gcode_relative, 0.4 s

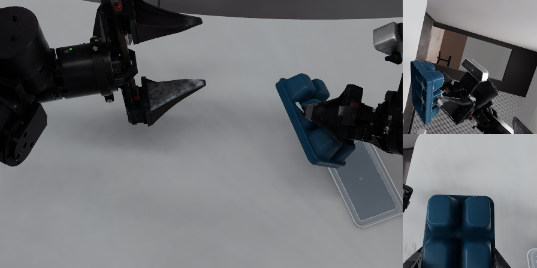R 359 -145 110, 37 73 -58, 24 -68 -69, 54. L 401 8 155, 24 -97 0, 26 7 96, 87. Camera 72 -24 684, 41 3 -91, 7 -100 0

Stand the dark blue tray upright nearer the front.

T1 G91 G1 X27.3 Y45.4 Z27.5 A23.1 B17.6 C-6.6 S41.5
T2 G91 G1 X0.0 Y0.0 Z0.0 A0.0 B0.0 C0.0 S88.0
